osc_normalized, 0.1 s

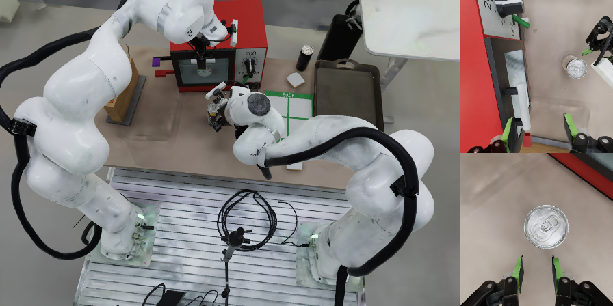R 376 67 96, 29 35 -89, 77 -64 0, 40. L 498 147 294, 9 1 -100, -98 -17 -9, 64. Camera -209 -9 1170, 39 3 -92, 11 -99 2

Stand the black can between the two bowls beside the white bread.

[0.026, 0.003, -0.003, 0.014, -0.006, 0.000, -0.90, 0.000, 0.000, 0.000, 0.000, 0.000, 0.000, -0.50]
